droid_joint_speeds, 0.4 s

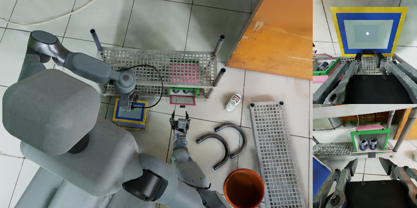R joints -63 40 -33 86 41 25 18, 395 -191 130, 83 37 -42, 40 -91 0, 65. L joints 4 -56 68 -108 32 11 76, 301 59 203, 0 0 -100, -35 94 0, 30. Camera 1 -248 1521, 26 13 -96, 46 -89 0

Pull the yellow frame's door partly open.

[0.03, 0.00, 0.01, 0.00, 0.02, -0.03, -0.02, 0.41, -0.01, 0.00, -0.02, -0.02, -0.03, 0.00, 0.04, 0.73]
